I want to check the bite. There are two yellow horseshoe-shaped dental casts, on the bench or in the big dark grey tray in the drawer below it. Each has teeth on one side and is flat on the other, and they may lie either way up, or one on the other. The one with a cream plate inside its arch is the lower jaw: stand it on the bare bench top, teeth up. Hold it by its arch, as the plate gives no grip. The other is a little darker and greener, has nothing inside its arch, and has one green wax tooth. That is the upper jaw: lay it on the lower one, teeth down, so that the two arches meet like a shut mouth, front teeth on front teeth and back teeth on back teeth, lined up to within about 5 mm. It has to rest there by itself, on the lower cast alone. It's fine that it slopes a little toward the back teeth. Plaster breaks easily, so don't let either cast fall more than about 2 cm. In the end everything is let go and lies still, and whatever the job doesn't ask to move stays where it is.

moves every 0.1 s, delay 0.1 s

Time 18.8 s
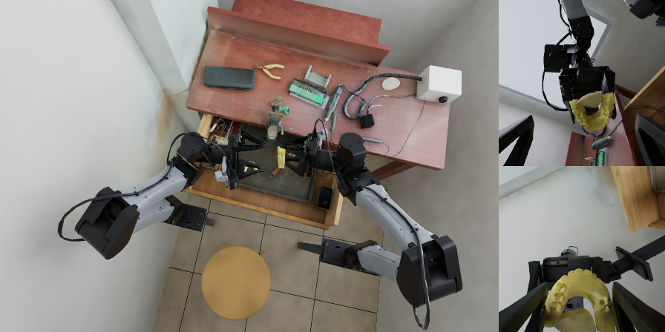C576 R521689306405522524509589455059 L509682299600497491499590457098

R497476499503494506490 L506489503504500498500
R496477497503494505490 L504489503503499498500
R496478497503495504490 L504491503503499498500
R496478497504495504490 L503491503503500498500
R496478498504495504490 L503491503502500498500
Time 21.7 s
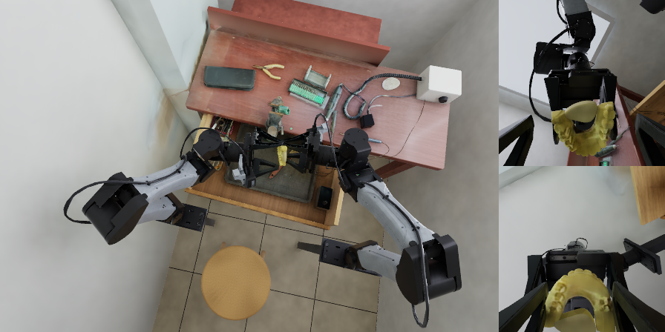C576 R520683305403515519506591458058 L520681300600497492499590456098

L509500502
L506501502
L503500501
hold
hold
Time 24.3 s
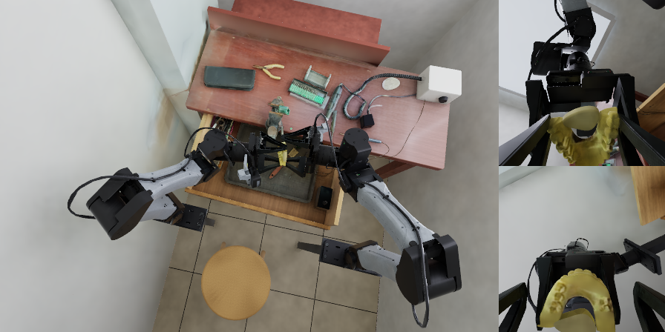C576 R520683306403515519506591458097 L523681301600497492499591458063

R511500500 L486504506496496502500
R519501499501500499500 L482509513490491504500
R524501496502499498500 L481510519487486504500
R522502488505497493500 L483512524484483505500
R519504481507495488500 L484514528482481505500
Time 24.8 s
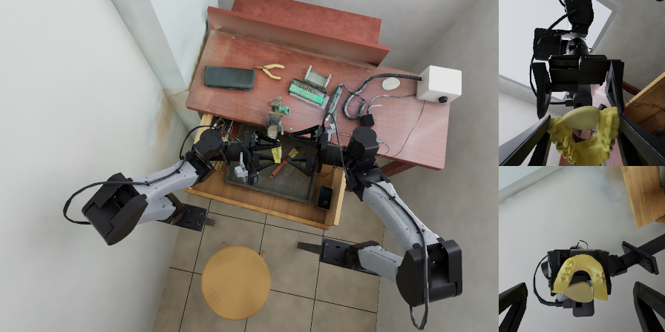C576 R527685306404519522507588453097 L519684304600502501499587450063

R511499481513494485500 L484513530482480505500
R507492486520494485500 L483514530482480505500
R505493490522495483500 L483512530482479505500
R505500491519496482500 L483511530482479505500
R502503492518496481500 L483508531483479504500
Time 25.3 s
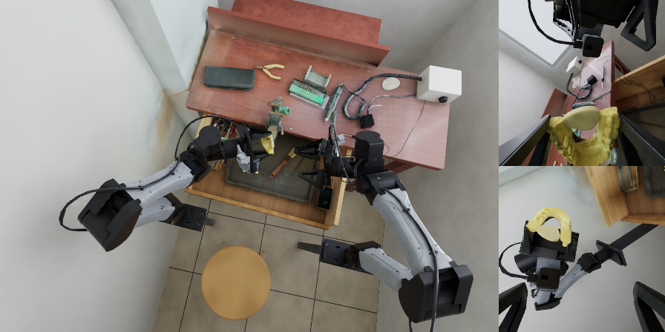C576 R532689297409538518526584453097 L514692314596517522504571430063

R501506493516496480500 L484503533485479503500
R500508494514496480500 L486498533486479502500
R500510496513497480500 L486497533486479502500
R498512498513497480500 L486499533486479502500
R497514499512498479500 L485501534486479503500
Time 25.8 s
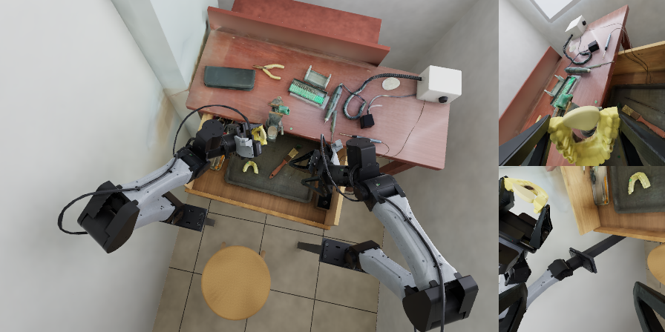C576 R532696291420558518549579464097 L508699324585534539517554417063

R496518501510498479500 L486504534485479504500
R496520503509499479500 L485505533485479504500
R494524506509500479500 L486505533485479503500
R492529507508500478500 L485505533485479503500
R489533510507500478500 L485505533485479503500
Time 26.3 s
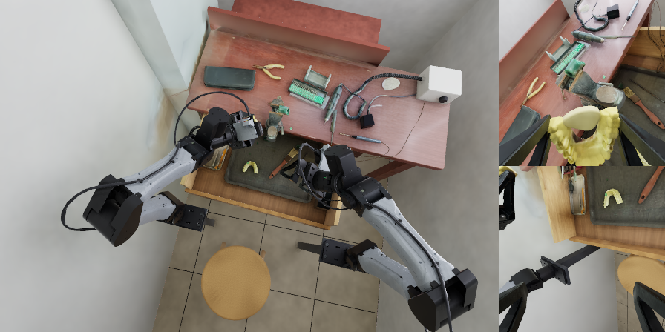C576 R529704288436574521569567473097 L503705335570552549533537413063

R489535512507501478500 L485505533485480503500
R487536515507502479500 L486505532486480503500
R485535517508502480500 L486505531486480504500
R489522516506502486500 L490501523491485502500
R488521517506502486500 L490500524492485501500
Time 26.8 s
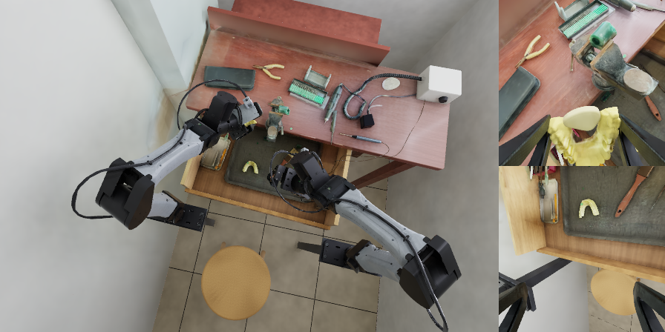C576 R523721290457587523585548479097 L498711344552570550551521417063

R484522519507502486500 L489502524490485502500
R483520516506501488500 L490502522491487502500
R485524516505502488500 L490502523491486502500
R482525519506502488500 L489503523490485503500
R482521517506501489500 L491502522492486502500
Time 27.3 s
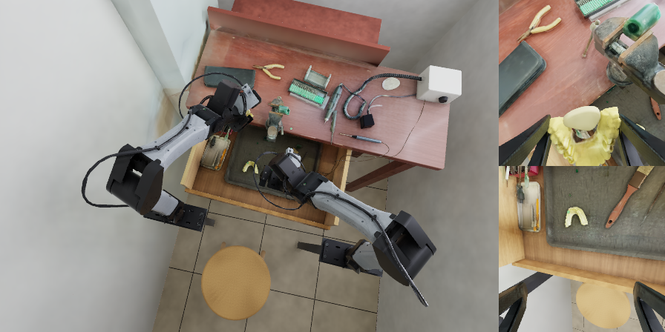C576 R518732294472592527592534481097 L494714351540580545563512423063

R483524515505501488500 L489504523491485503500
R480525518506501488500 L488505524490485503500
R482522517506501490500 L490503522492487502500
R483526516505501489500 L489504522491486503500
R481527518506501488500 L489505522489485504500
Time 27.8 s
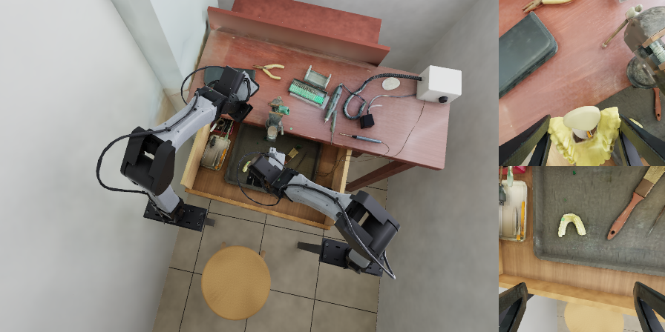C576 R511743299485594530596520483097 L491718357528588538574506433063

R482523516505501490500 L491504522492486503500
R484526513504501488500 L489506523492485503500
R483528515505501487500 L487506523490485503500
R484525514505500489500 L489505522492487503500
R488528513504500489500 L488507522492486503500
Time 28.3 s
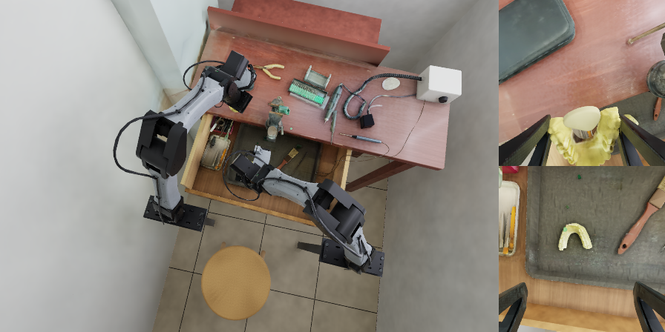C576 R503754304497594534598509484097 L488722364516595527584501446063

R490527515504501490500 L490506520491486503500
R490527517504501492500 L490506520492486503500
R496524513503500493500 L491511517494489502500
R500520510502500495500 L492514513496492502500
R501516510502500496500 L493515509497494502500
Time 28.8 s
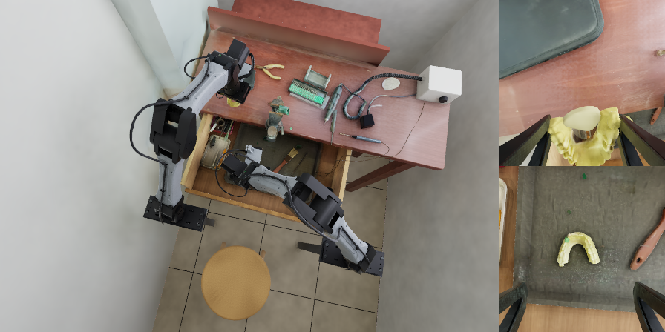C576 R499764309506593536599500484097 L485726370508598517591499458063

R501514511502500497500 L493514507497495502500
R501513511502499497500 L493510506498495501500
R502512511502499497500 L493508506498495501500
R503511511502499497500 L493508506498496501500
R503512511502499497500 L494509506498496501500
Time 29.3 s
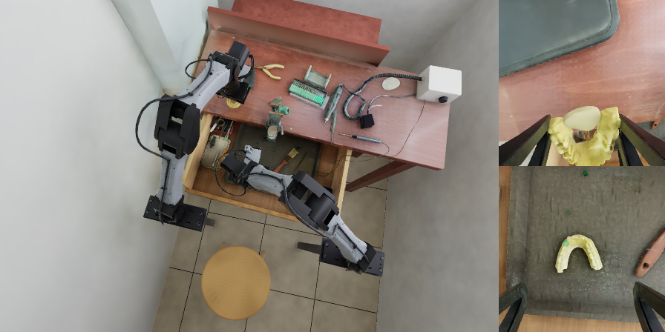C576 R499768311507593536599499484097 L485731371506599514593499462063

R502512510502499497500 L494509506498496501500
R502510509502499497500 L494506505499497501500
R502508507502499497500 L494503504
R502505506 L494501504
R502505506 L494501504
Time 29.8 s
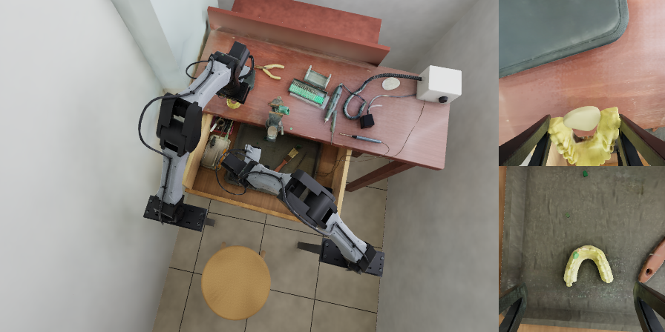C576 R499770312507593536599499484097 L484733372506599512593499464063

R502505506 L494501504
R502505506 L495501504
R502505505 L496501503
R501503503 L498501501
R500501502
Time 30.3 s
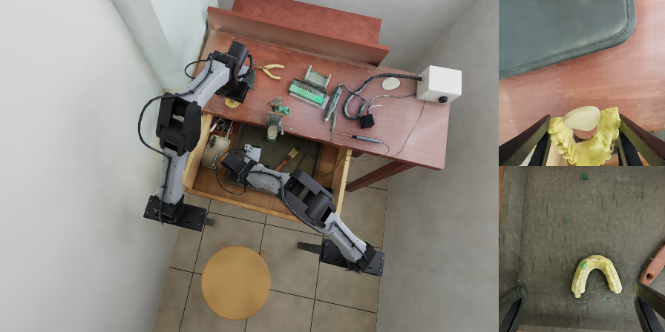C576 R500771313508592537599497484097 L483733373505599513594500465063

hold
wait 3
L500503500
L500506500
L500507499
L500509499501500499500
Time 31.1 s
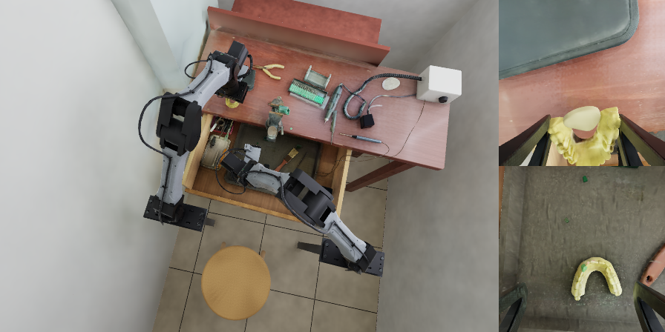C576 R500771314509592538599497485097 L483734373505599512594500465063

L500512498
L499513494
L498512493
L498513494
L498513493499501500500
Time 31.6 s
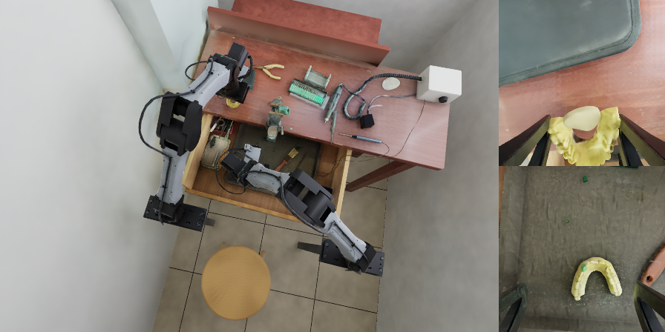C576 R500771314509592538599497485097 L484736374506599515594500465063

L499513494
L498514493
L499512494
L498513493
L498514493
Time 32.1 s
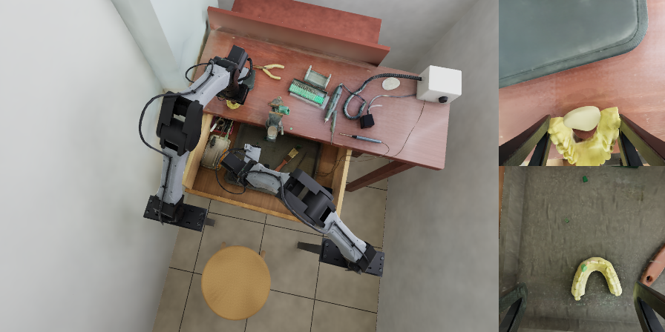C576 R500771314509592538599497485097 L484738374506599516594499465063

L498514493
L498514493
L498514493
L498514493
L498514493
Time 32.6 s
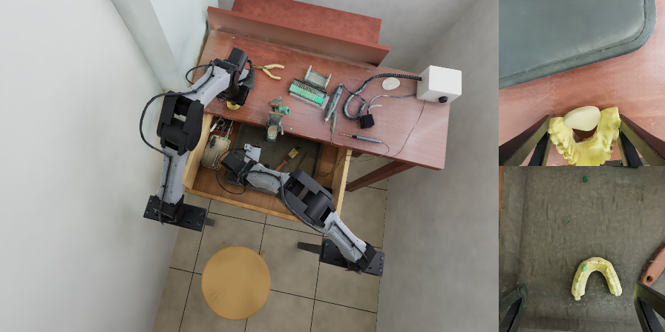C576 R500771314509592538599497485097 L484741374506598516594499465063

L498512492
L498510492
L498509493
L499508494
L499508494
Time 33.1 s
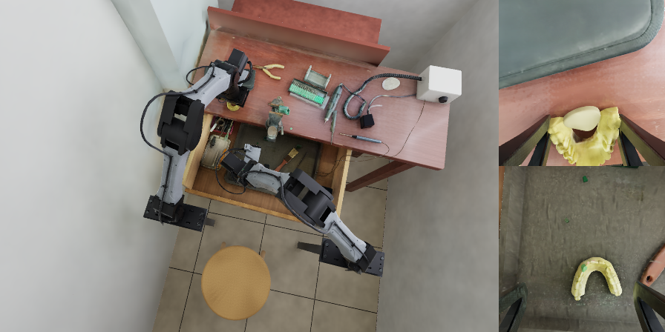C576 R500771314509592538599497485097 L484742374506599516594499465063

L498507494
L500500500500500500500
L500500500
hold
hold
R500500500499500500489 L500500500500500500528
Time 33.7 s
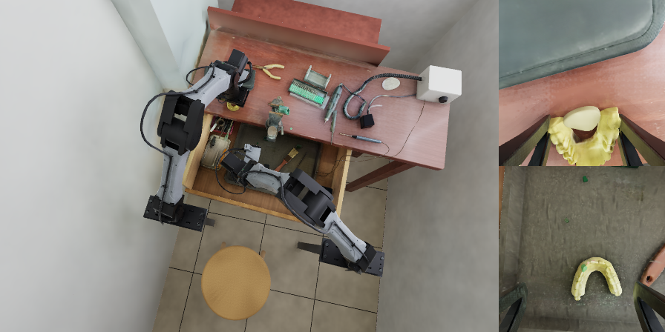C576 R500771314509592538599497485097 L484742374506599516594499465063

R500500500499500500489 L500500500500500500528
R500500499499500500494 L500500500500500500516
R502501499
R502501499
R502501499
R502500499
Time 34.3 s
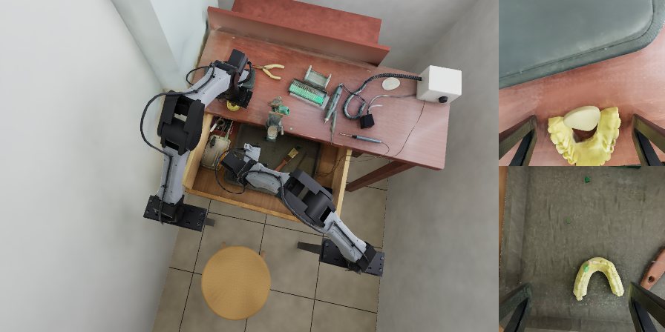C576 R499771314508592538599497485087 L484742374506599516594499465090

hold
R503501498 L500497500
R505502496 L500494500
R507504494500499500500 L500492500
R509505492 L500489501
R510503491 L501485503
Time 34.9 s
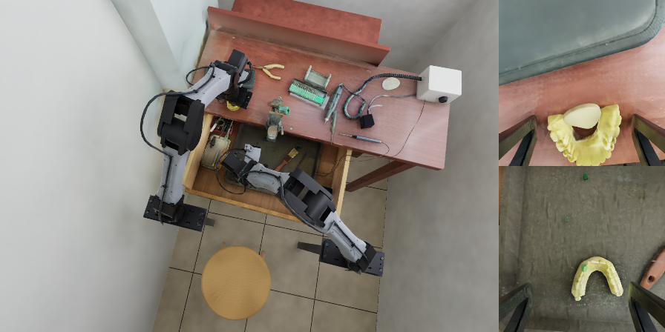C576 R500772313508592537599497485087 L483743373506599515594500465090

R508500493500498500500 L502484504
R506498494 L503481507503500499500
R506496494 L504478508504500498500
R506495494502498502500 L504475509504500498500
R505493495502498502500 L504474509504500498500
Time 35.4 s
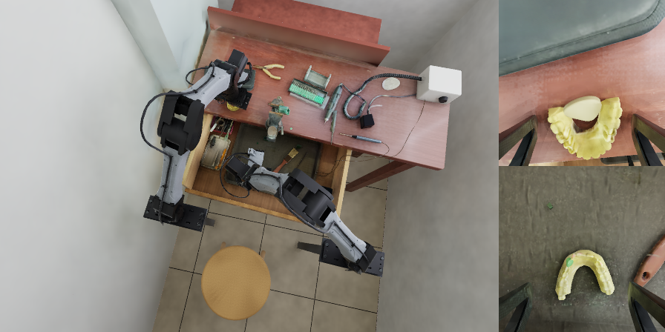C576 R504776310509593536599496485087 L482742372505599512594500465090

R504490495502497502500 L505473510505500498500
R501487498502498502500 L505475510505500498500
R498488500502498503500 L504474509505500498500
R497490501503498503500 L504473509505500498500
R498493500502499503500 L504471509505500498500
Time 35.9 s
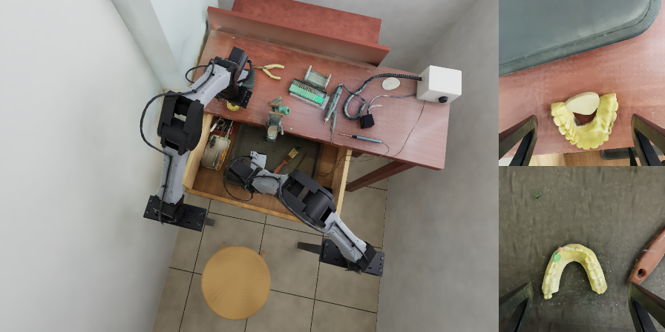C576 R506778308509593536599496487087 L483739372504599511594500465090

R499496499 L504470509506500497500
R500498499 L504469510506500497500
R501499499 L504470509506500497500
R502502497 L505468510506500497500
R503505497 L504467509506500497500
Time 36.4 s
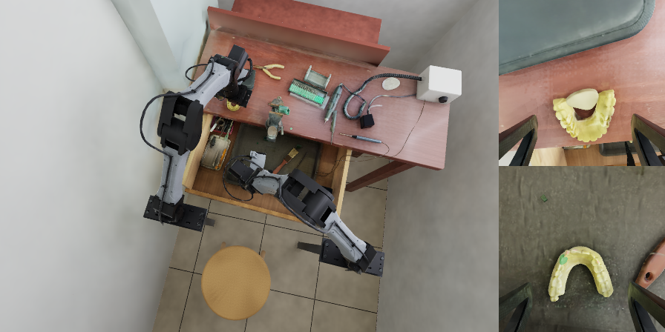C576 R505778309506592538599499487087 L482738372504599510594500465090

R504508496501499500500 L504465510507500497500
R505511496 L504465509507500497500
R508514494 L504464509507500497500
R509514493499499497500 L504464510507500497500
R508510493 L505465510507500497500
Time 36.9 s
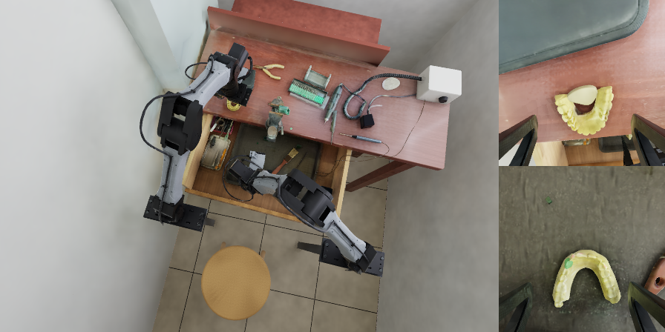C576 R504780310504592539599501487087 L482735372504599509594500465090

R507507494 L504468510507500497500
R506504495 L504471509507500497500
R505504495 L504472508507500497500
R506504495 L504472508507500497500
R505504495 L503474508506500497500
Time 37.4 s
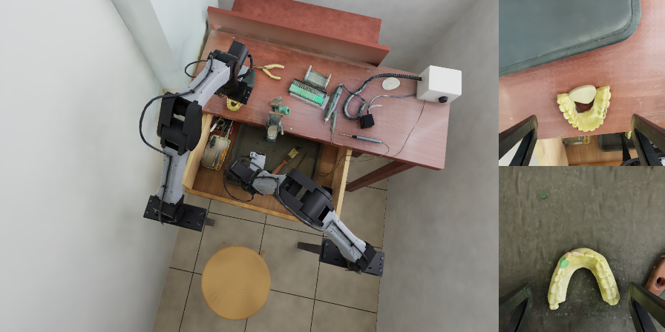C576 R504781310505592539599500487087 L483733373504599511594500465090

R505504496 L502481505505500498500
R503502498 L501493502
R503501500
R502500500 L499505499
L499505499
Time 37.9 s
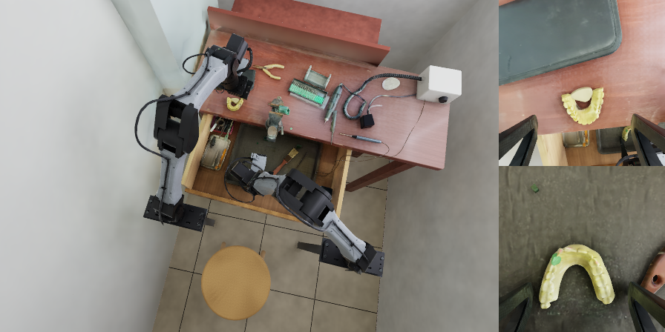C576 R506782308506592538599499488087 L484726375507598517594499465090

L500505499
L499505498
L499505498
L499505498
L499504498
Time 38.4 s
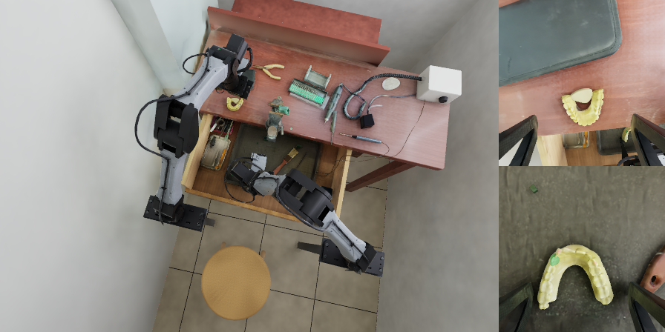C576 R506782309506592539599499488087 L484726375507598517594499465090

L499504498
L499504498
L500502499
hold
hold
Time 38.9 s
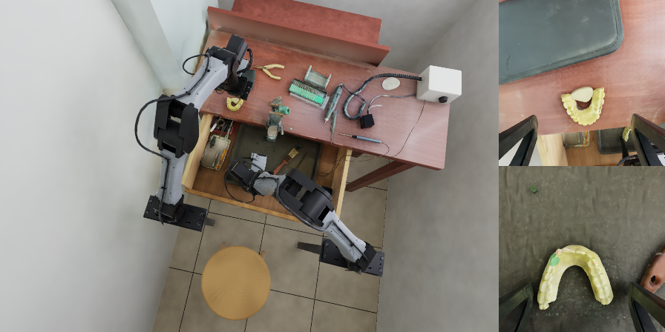C576 R506782309506592539599498488087 L484727374506598516594500465090

R500500500500500500472
R500500500500500500471
R500500500500500500487
R500500500500500500494
R500500500500500500494
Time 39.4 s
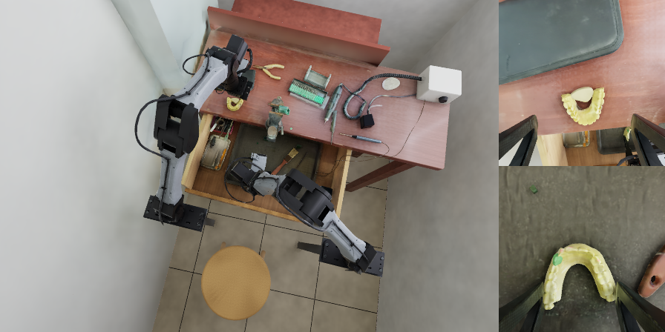C576 R506782309506592539599498488065 L484727374506598517594500466090

R500500500500500500494
R500500500500500500504
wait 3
R500495500 L503497495505505499508
R500490500 L505493490510510497508
R500483500 L505487482513515497500
R500475500 L508473481517518496500
R498465500501500502500 L511469481519520495500
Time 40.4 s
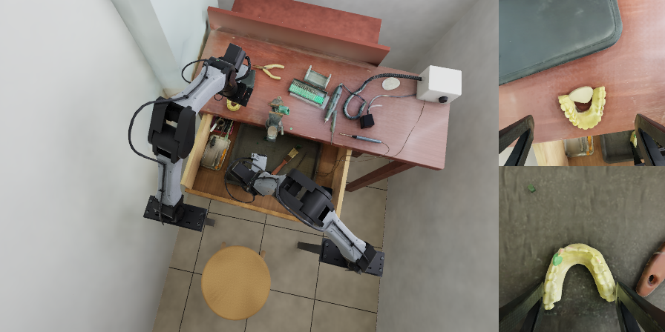C576 R507782308508592538599497488065 L484729372510596525591501459098

R493455503502500505500 L511473480518521496500
R491446501502501510500 L509479478517521496500
R491443497501501513500 L510481477517521496500
R493444491500501516500 L511481476516521496500
R493446488499501518500 L513480477516522496500
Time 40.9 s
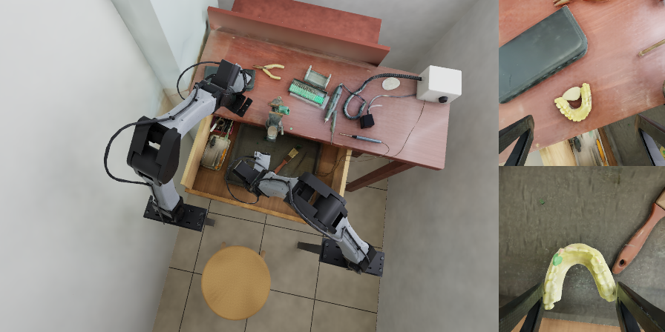C576 R508769306504592538599501488065 L486722366523586545581509441098

R493461492499501515500 L511484483511517497500
R492460492498502516500 L511485482511517497500
R494457490498502517500 L513484481514518496500
R494463492498502514500 L511486482511515496500
R492457493499502517500 L512484481511517496500
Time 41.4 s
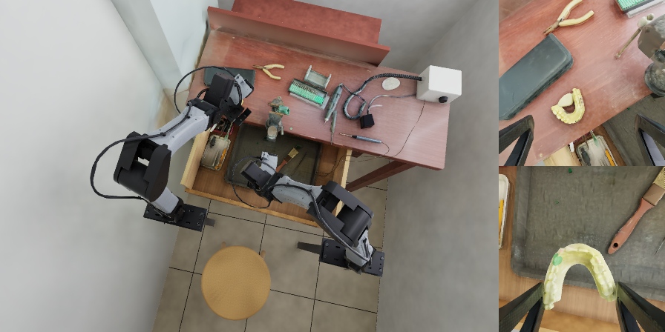C576 R509755301491592537598515487065 L488718361535577554569518430098

R494456491498502518500 L512483481513518495500
R495463492498502515500 L511486482511515496500
R493458493498501517500 L512485481512517496500
R496456489497501518500 L513484479514519496500
R497464491497501515500 L511487481511516497500
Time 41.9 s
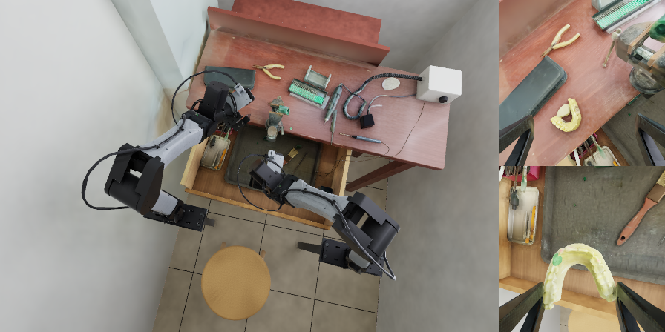C576 R509743298478590537595529486065 L491714357547566559559526424098

R495460492498501517500 L511486480512517497500
R498460489496501518500 L513484479514518496500
R500455488496501520500 L513483475516521495500
R499450490496501522500 L514482473517522495500
R500453490496500522500 L514483472518523496500
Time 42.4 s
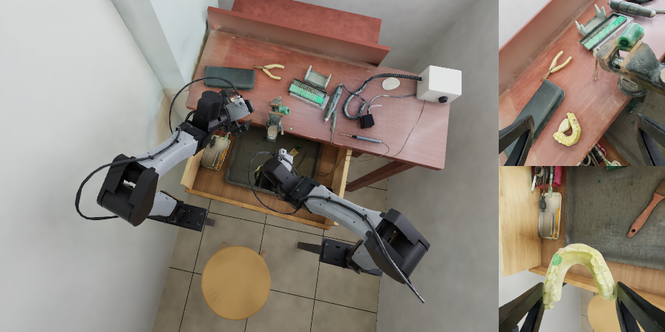C576 R511728296462585537587546484065 L494710351560553560546538420098

R501456490495500521500 L514484471518523496500
R501459490495499521500 L514484471518523496500
R501460492495499522500 L513485471518523496500
R502462493495498522500 L512485472518523496500
R501462495496498522500 L510485472518523496500
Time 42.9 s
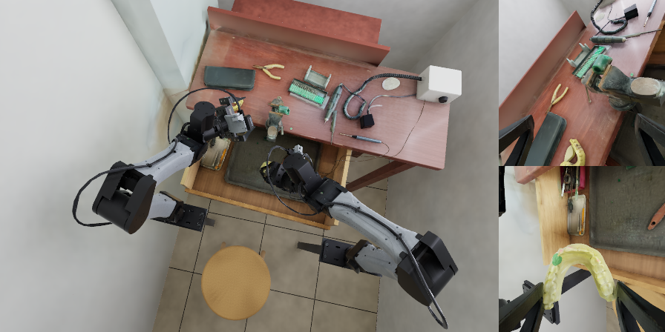C576 R514714296445575536574564480065 L498704344577535554530555422098

R501463496496497522500 L509484472518523496500
R501464497496497522500 L509484471518523496500
R503466499496497522500 L509485470519523496500
R503467499496496523500 L508486470519522496500
R504469500496496523500 L508490470518522496500
